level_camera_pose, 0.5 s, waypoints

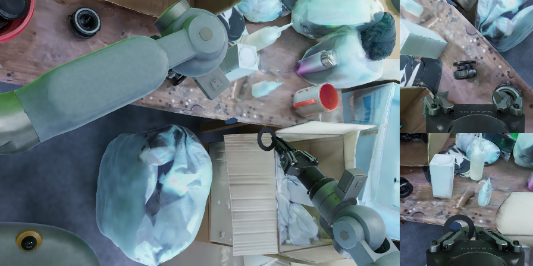R 693 749 126, -6 73 68, 99 -1 10, 11. L 397 754 277, 34 91 23, -64 40 -65, 82. Camera 858, 53 84 14, 85 -53 0
R673687281494573568599499510011 L599688319534591523436540435082

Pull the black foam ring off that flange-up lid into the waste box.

R706688263508572569599500488000 L605691319537592512447532422082
